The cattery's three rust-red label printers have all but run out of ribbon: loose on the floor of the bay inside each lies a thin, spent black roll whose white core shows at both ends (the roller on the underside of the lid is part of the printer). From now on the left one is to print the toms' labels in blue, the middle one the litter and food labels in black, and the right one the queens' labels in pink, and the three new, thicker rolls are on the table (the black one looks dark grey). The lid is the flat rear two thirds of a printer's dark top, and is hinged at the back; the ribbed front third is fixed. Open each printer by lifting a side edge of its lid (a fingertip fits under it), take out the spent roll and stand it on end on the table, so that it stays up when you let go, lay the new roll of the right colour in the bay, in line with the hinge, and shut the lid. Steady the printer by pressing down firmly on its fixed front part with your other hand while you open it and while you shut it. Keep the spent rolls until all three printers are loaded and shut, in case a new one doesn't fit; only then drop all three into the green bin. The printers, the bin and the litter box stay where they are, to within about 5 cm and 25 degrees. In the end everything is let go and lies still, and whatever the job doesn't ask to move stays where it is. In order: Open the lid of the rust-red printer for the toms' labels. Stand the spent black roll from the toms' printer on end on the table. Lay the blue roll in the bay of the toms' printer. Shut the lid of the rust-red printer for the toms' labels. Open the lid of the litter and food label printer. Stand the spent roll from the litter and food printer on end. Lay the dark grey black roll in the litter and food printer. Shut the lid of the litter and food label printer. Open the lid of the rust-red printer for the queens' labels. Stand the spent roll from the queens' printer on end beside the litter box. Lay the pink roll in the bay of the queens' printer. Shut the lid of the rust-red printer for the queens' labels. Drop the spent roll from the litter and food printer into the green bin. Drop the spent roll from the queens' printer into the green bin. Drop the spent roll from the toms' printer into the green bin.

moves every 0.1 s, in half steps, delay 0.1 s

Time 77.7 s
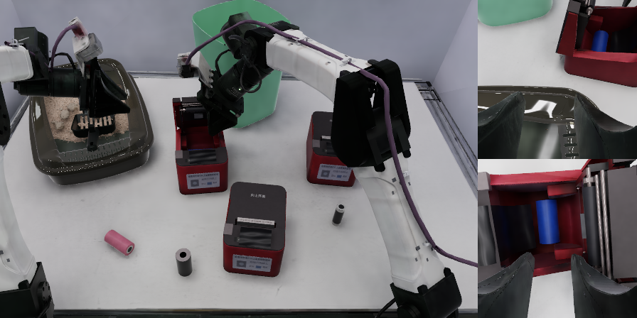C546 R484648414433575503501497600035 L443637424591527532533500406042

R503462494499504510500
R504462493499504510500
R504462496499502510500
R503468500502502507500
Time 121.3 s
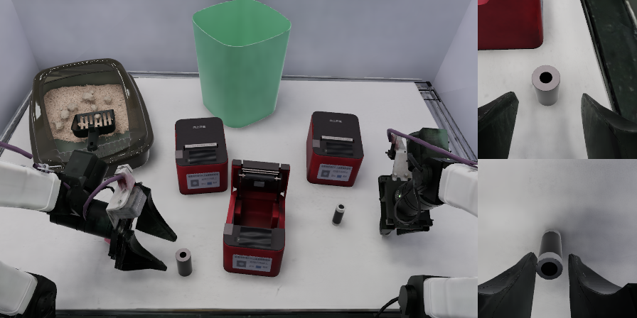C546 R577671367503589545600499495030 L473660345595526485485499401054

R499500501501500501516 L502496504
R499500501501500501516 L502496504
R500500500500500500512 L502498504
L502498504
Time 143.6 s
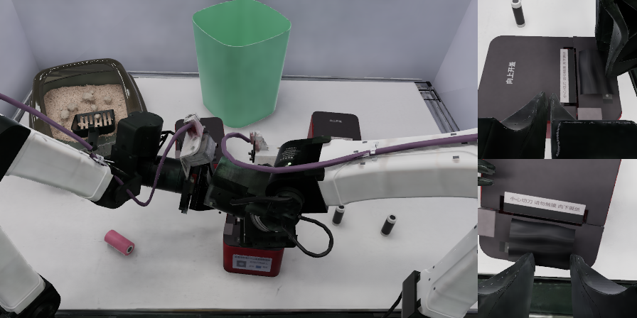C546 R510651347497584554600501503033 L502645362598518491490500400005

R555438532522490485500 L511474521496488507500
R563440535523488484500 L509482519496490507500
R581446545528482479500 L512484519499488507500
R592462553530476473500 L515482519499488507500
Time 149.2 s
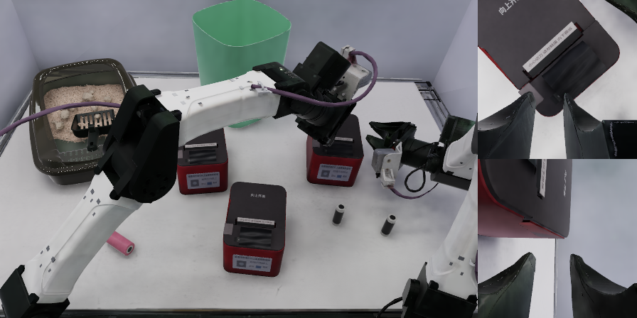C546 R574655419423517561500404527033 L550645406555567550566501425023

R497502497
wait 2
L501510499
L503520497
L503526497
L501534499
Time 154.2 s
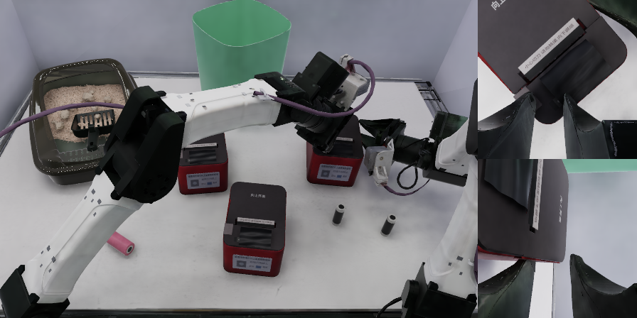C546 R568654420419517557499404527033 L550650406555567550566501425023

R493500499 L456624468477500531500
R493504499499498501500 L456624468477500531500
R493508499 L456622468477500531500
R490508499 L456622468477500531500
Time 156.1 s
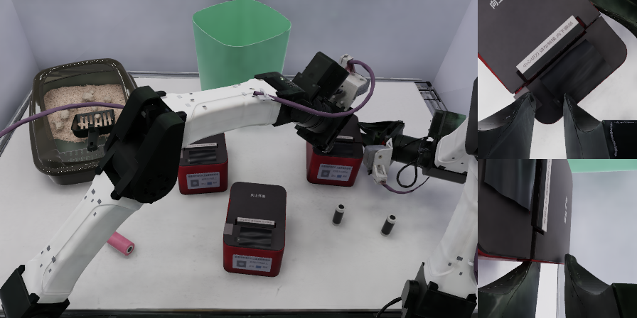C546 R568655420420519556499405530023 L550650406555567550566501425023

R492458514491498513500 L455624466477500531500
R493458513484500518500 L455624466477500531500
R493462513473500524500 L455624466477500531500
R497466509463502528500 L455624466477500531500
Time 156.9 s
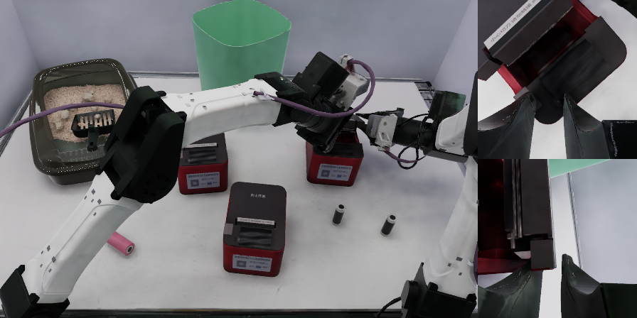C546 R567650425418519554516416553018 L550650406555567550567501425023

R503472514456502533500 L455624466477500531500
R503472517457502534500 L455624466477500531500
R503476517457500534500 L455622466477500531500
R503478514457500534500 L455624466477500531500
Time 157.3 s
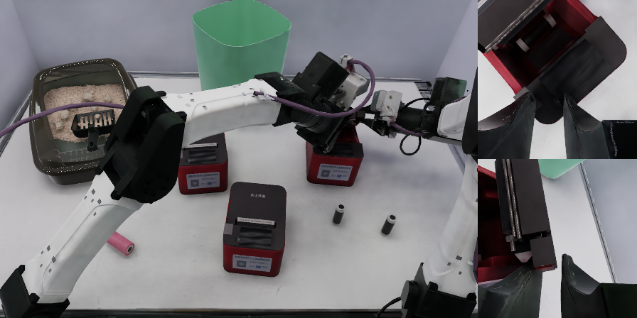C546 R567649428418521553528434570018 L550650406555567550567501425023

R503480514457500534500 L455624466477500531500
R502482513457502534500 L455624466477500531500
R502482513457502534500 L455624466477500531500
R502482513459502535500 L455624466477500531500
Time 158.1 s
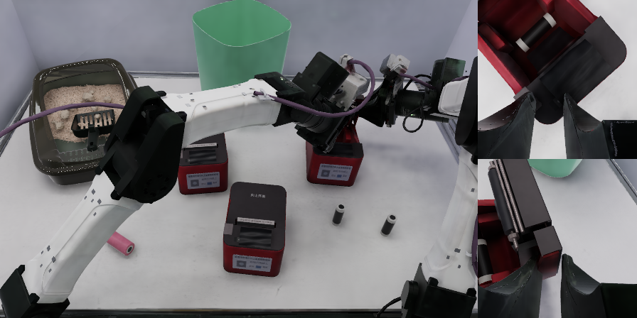C546 R568649435416523549545479587018 L550650406555567550567501425023

R503488506464502530500 L455624466477500531500
R506490505468502525500 L455624466477500531500
R507490504478502521500 L455624466477500531500
R509490505484502518500 L455624466477500531500
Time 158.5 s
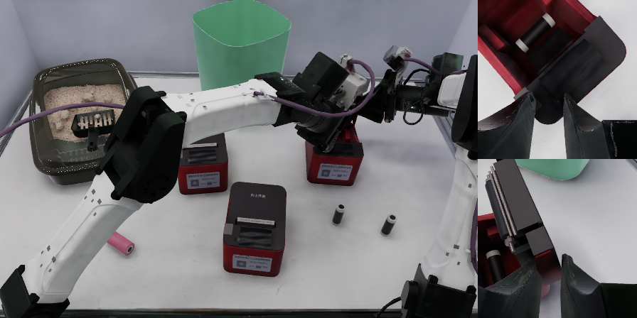C546 R567648436414522547548501588018 L550650407555567550567501426023

R510490504491500513500 L453624465477502531500
R510490504493500510500 L453624465477502531500
R523482499500498508519 L453624465477502531500
R537476493504496507519 L455624463476502532500
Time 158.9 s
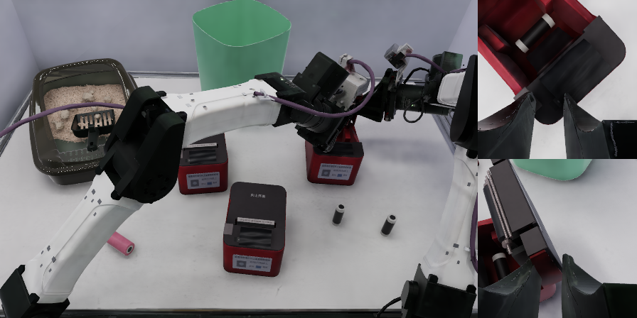C546 R567648436414521546548508587021 L550650407555567551567501426023

R555470488510496504515 L455624463476502532500
R570482481508496500500 L455624463476502532500
R571498462501496493500 L461606469480502528500
R563502450497496486500 L466590471482502522500
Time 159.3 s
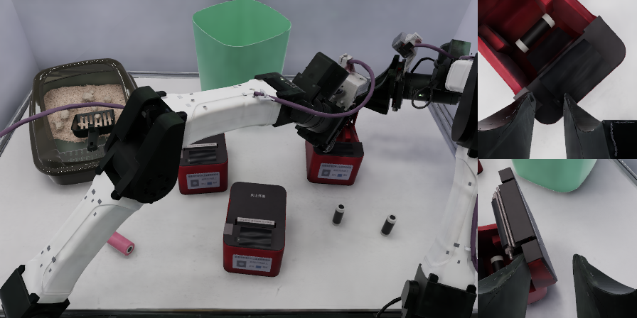C546 R570641437412519543544501590038 L550650407555567551567501426023

R546502430492492476500 L477562478488502516500
R527508416483490471500 L485536486492502509500
R516520422479492475500 L487530488493502507500
R507514430478492474500 L485500486496502504500
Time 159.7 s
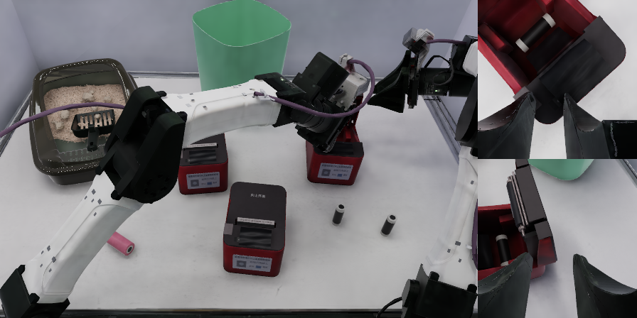C546 R574638433412526540540493592038 L550650407555567551567501426023

R504494440479492472500 L482470484497502503500
R501474452483492468500 L482450484500502500500
R492464462485490467500 L455438475499502501511
R487464464486490465500 L431426466499502501511
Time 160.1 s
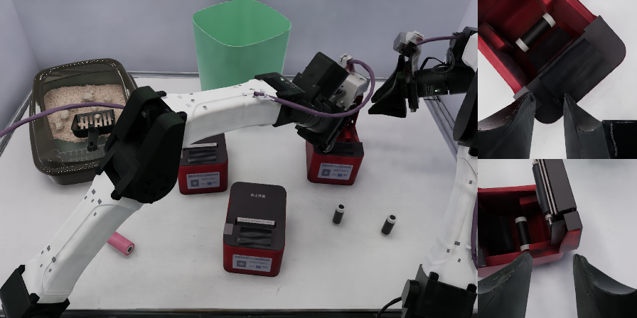C546 R573639427415541532533495594038 L550650406554567550567501426024

R490470469485492467500 L419418463500502500508
R488484466482490464500 L419412463503502494506
R489492468480492462500 L424424473503502494506
R498502470480496468500 L437450482
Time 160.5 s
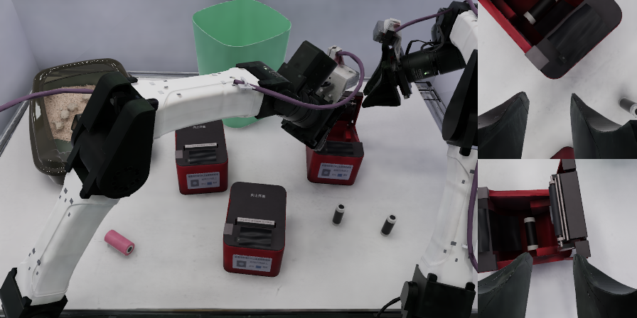C546 R568634426419554525525493597038 L542643401554568550567501426035

R499522469476496467500 L451464488
R502532472475498466500 L461474489
R509532476478500471500 L468480484
R509542478478502477500 L477474489503504497500
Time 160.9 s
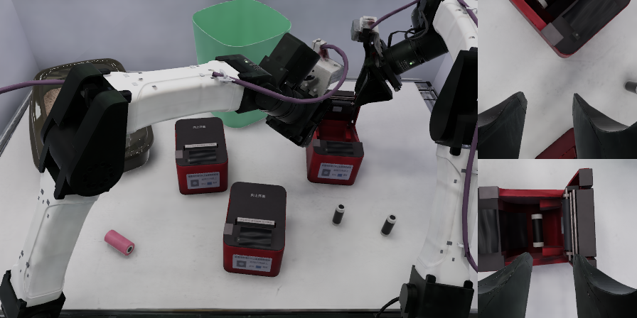C546 R562633424429568517515491598038 L534639399553569550568501426039

R516550480477504481500 L484470493504504496500
R521550484478506482500 L487472496504504496500
R522550485480506484500 L487474496504504496500
R519546485483506486500 L487476493504504496500
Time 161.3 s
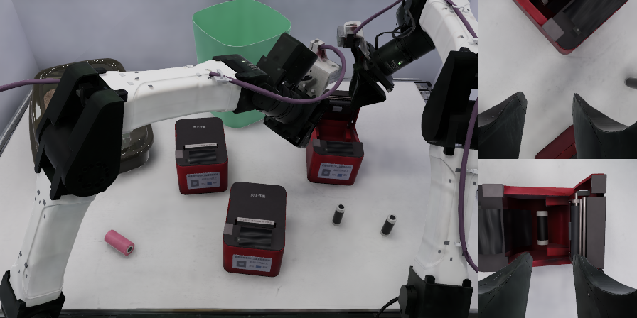C546 R560636423434574513512493599038 L533639399553569550567501426039

R516542485484504488500 L490476496504504496500
R519544485483506489500 L496480499
R519544485483506489500 L500490500
R522542485483506492500 L500506500
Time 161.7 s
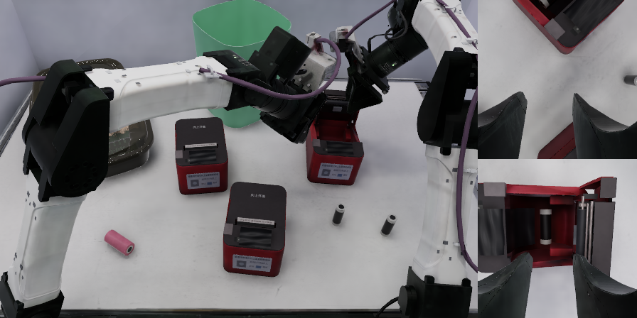C546 R559638422438578510509494599038 L532634398556566550566501425039

R524540486484508493500 L499514499
R524538486484508496500 L499512499
R525536488484508496500 L500508500
R524532489486508498500 L500508500
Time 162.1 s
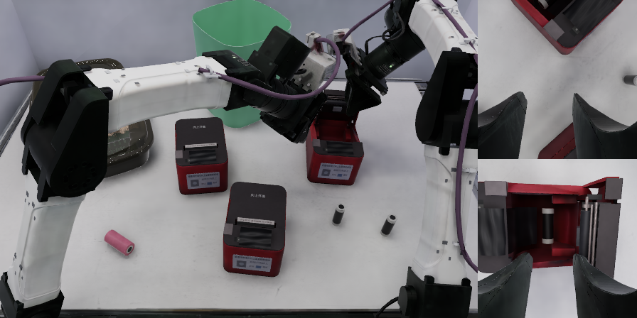C546 R558639422439579509509495599038 L531634398556566550566501425039

R524532489486508498500 L500508500
R521530489487508496500 L500506500
R517520491491506497500 L500506500
R514508497496504499500 L500506500
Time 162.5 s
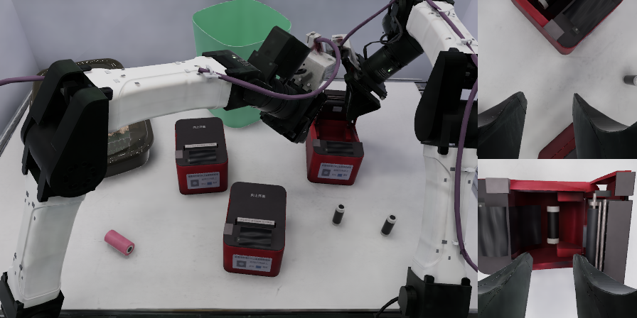C546 R559642420440580506510500599038 L531634398556566550566501425039

R510500501 L500506500
R506498503 L500506500
R500496503 L500506500
R497496503 L500506500
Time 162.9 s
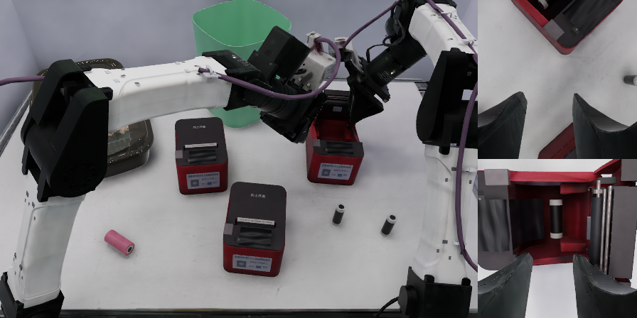C546 R561643420441580506512502599038 L531634398556566550566501425039

R497496503 L500506500
R497496503 L500506500
R497496503 L500506500
R499496501 L500506500
R499496501 L500506500
R499496501 L500504500
R499496501
R499496501
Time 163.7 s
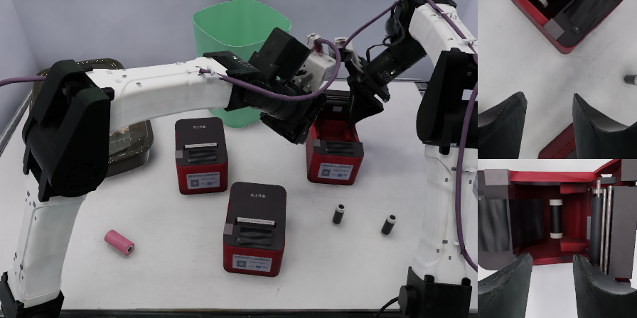C546 R561643420441580506512502599038 L532635398556566550566501425039

R499496501
R499496501
hold
hold
hold
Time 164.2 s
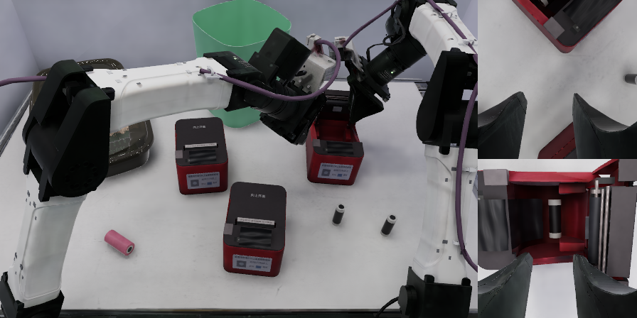C546 R561643420441580506512501599038 L531636398555567550566501425039

hold
R497510500500500494500
R496522502500498486500
R494542503498498473500
R494562500496498463500
R493578499493498455500
R499586501495500449500
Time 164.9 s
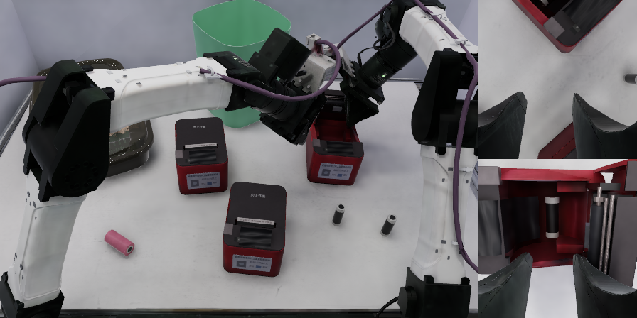C546 R559648421449586505509500600038 L531636398555567550566501425039

R509588505497502456500
R514592505496504463500
R520574505498506473500
R519566504498506482500
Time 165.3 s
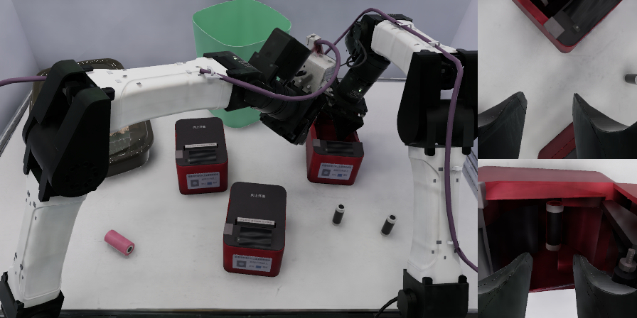C546 R557659421465594502506500600038 L531636398555567550566501425039

R516558501498504487500
R513550498498504490500
R511548497498504493500
R511546494497504494500
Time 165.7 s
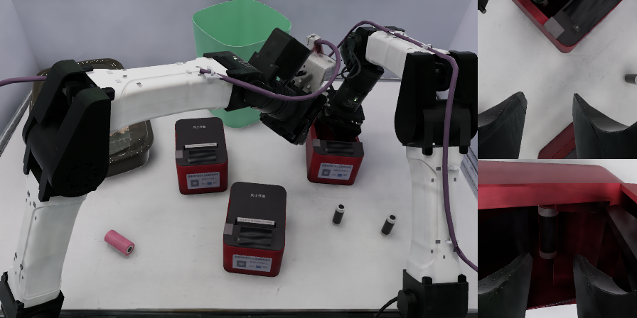C546 R559665422469595503507499600038 L531636398555567550566501425039

R510536495497504494500
R508534494497504494500
R507534493496502493500
R508536488494502495500
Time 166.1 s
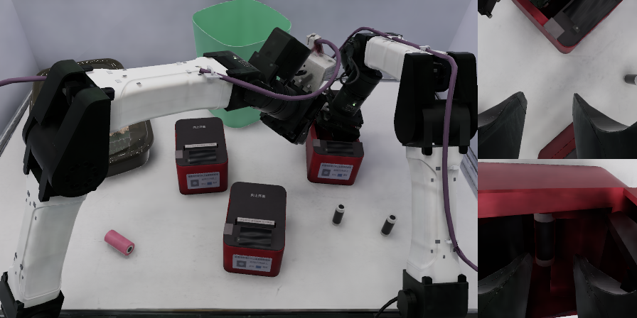C546 R559668422469595504507498600038 L531635398556567550566501425039

R508538488494502495500
R511540488494504495500
R508538488494502495500
R508532488496502493500
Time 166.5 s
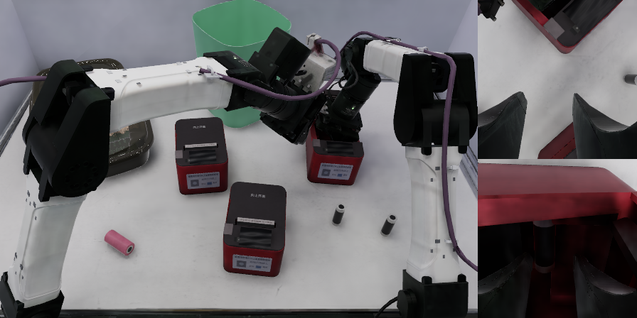C546 R559670422470595504507498600038 L531635398556567550566501425039

R508526488494502495500
R508522488494504495500
R508518488494504495500
R507518490494502495500
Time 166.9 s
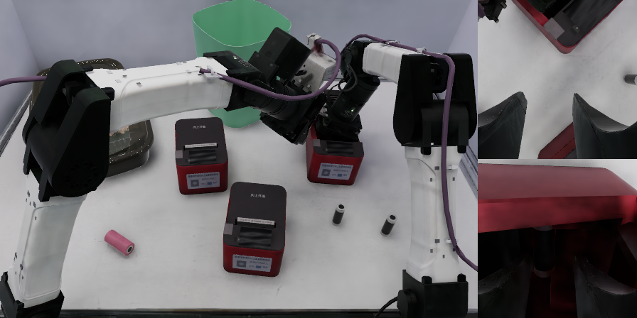C546 R559671422470595504507499600038 L531635398556567550566501425039

R507518490496502496500
R505514491
R504508493
R503508494
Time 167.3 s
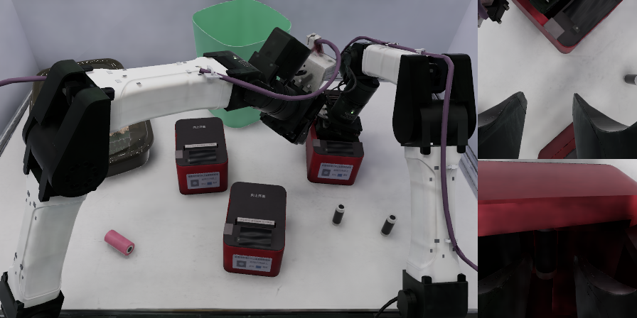C546 R560673422471596503508500600038 L531635398556567550566501425039

R503508494497502497462
R501508493497502497462
R503508491496500499475
R502508489496500499481
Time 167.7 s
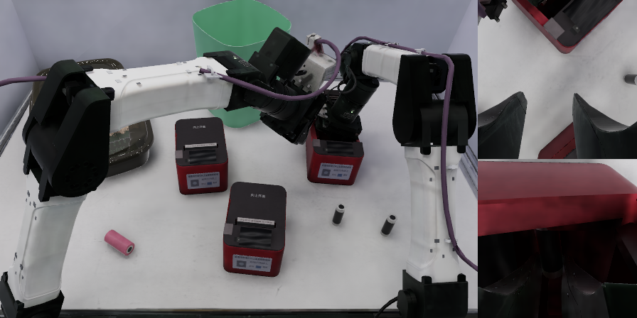C546 R560673423472596504509498600019 L531635398556567550566501425039

R504508487496500499481
R501508487496500499481
R500490489 L483498501494498497500
R498472490496500502490 L469496501488496495500
R498444490 L439494501478492488500
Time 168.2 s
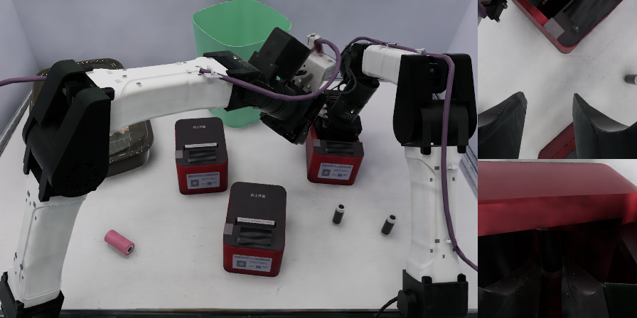C546 R560673423472596505509498600019 L531635398556567550566501425039

R497414492497500506490 L414490499470490483500
R493388502505498510490 L396484494465490479505
R492374506510498515490 L399474488464490474505
R490382499509496517490 L419476482467494477500
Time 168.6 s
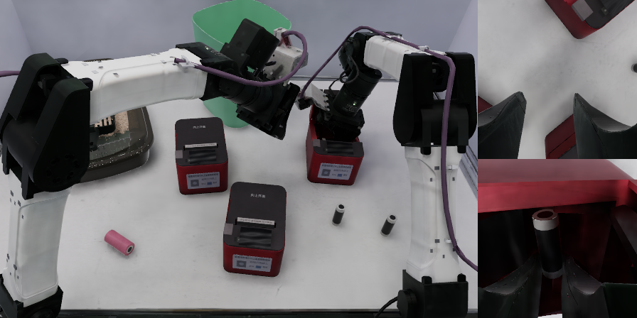C546 R560667422472596502509500600019 L521636401556569546570491429040

R489372498513496521490 L424484473464496477500
R486358498519496523490 L421494470461498477500
R483358498519496523490 L422500466461498480500
R456370489524500525490 L420496469462498479500
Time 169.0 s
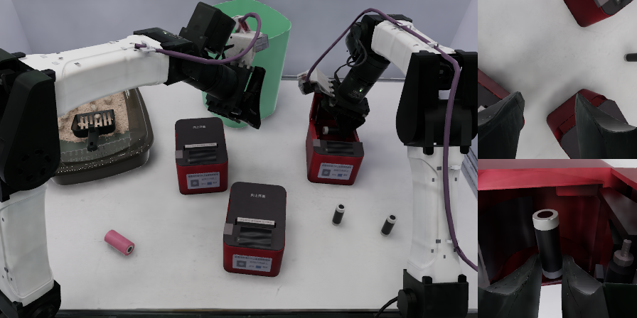C546 R559657421466594502509501600019 L506632403561569540573472437043

R430388481526504527490 L422490469462498479500
R413406471526508527490 L427490464464500477500
R397416478531512529490 L424492464462498479500
R388422491534514529490 L424494462461498477500
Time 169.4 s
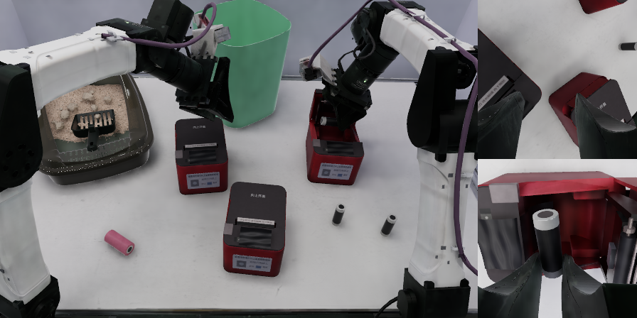C546 R554647416460591508513497599019 L493630404565568534573458446043

R389430495535516530490 L424492462461498477500
R420436510531514526490 L449496461468502481500
R421436511531514526490 L453494459468502481500
R415434511532516527490 L455490458470504480500
